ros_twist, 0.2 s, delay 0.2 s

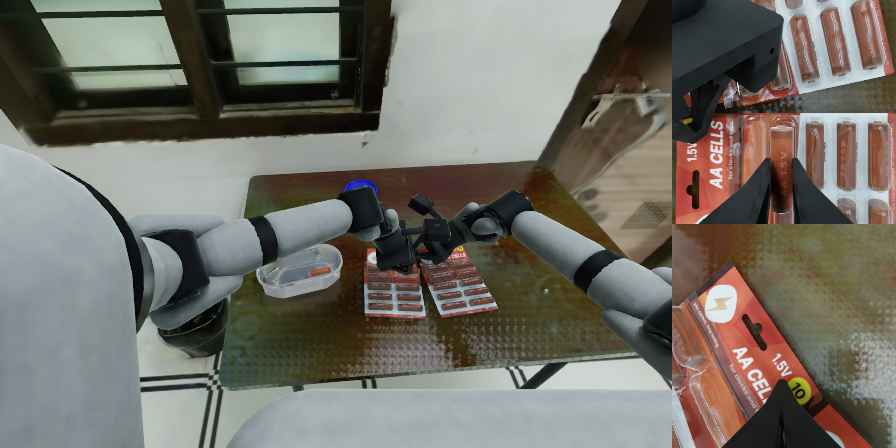R 549 -111 15, 15 61 -78, 77 -56 -30, 0. L 484 -84 48, -1 -45 -89, -100 4 -1, 13. Base. Camera 64 61 613, 70 0 -72, 0 -100 0

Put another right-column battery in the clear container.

right_twist: {linear: {x: 0.010, y: 0.000, z: 0.006}, angular: {x: 0.02, y: -0.06, z: 0.02}}
right_gripper: {position: 0.000}
left_twist: {linear: {x: 0.009, y: 0.165, z: 0.078}, angular: {x: 0.03, y: 0.03, z: 0.10}}
left_gripper: {position: 0.000}
cmd_vel: {linear: {x: 0.000, y: 0.000}, angular: {z: 0.00}}
